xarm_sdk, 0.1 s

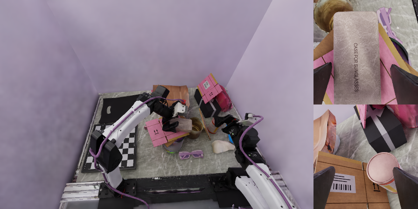R 290 -309 185, 98 -9 -17, -16 -87 -47, 88. L 264 -31 226, -17 -77 -62, -97 23 -3, 88. Camera -82 72 826, 63 -1 -78, -5 -100 -3
right.set_servo_cartesian([289.8, -308.8, 184.5, -109.4, -60.0, -78.4])
right.set_gripper_position(850)
left.set_servo_cartesian([264.1, -30.9, 226.0, -177.3, -51.5, -105.7])
left.set_gripper_position(850)

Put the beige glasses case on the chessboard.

right.set_servo_cartesian([289.8, -308.8, 184.7, -109.3, -60.0, -78.5])
left.set_servo_cartesian([269.5, -35.5, 210.4, -176.9, -50.0, -104.1])
